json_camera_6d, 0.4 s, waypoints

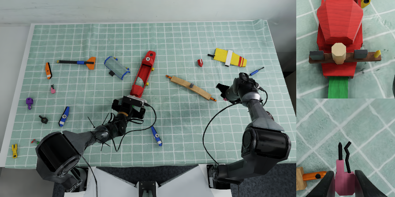R 367 -6 923, 11 18 98, 80 57 -20, 19. L -74 26 937, 22 -39 89, 95 30 -10, 97. Camera 928, 0 -36 -93
{"right": {"position": [0.367, -0.006, 0.923], "rotation": [0.595, -0.800, 0.077, 0.796, 0.573, -0.195], "gripper": 0.019}, "left": {"position": [-0.074, 0.026, 0.937], "rotation": [0.232, -0.868, -0.440, 0.947, 0.305, -0.102], "gripper": 0.097}}

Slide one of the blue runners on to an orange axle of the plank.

{"right": {"position": [0.300, 0.076, 0.905], "rotation": [0.729, -0.684, 0.017, 0.661, 0.698, -0.277], "gripper": 0.007}, "left": {"position": [-0.074, 0.025, 0.937], "rotation": [0.232, -0.867, -0.440, 0.947, 0.304, -0.101], "gripper": 0.097}}
